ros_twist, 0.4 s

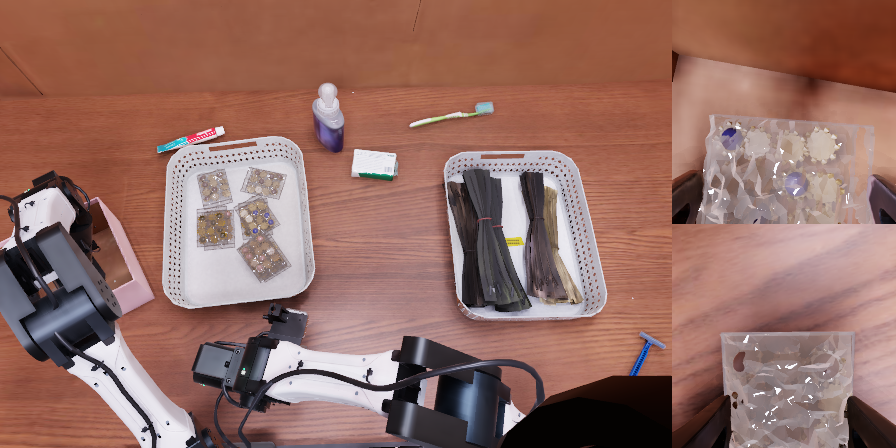R 156 139 14, 27 -5 -96, -20 -98 0, 52. L 293 522 19, -34 33 -88, 77 63 -7, 79. Camera 6 58 896, 42 -1 -91, -3 -100 0

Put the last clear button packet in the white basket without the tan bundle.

right_twist: {linear: {x: 0.005, y: 0.021, z: 0.078}, angular: {x: 0.10, y: -0.03, z: 0.02}}
right_gripper: {position: 0.011}
left_twist: {linear: {x: 0.004, y: 0.009, z: 0.009}, angular: {x: 0.02, y: -0.03, z: 0.01}}
left_gripper: {position: 0.031}
